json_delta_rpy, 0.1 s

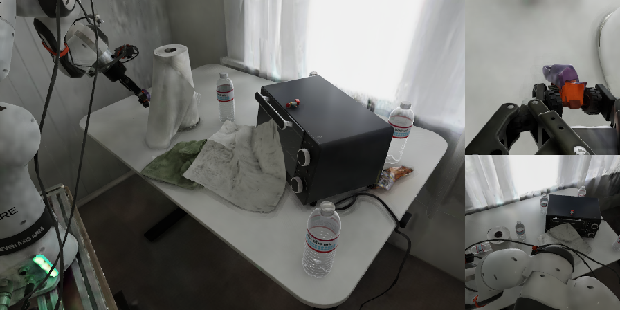R 453 554 87, 48 -18 -86, -4 -98 18, 57. Camera 144 -592 626, 42 67 -61, 82 -57 -6

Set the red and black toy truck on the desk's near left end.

{"arm": {"position": {"x": -4.6, "y": 1.8, "z": -1.0}, "rotation": {"roll": 0.5, "pitch": -1.6, "yaw": 6.6}, "grip": 0.19}}
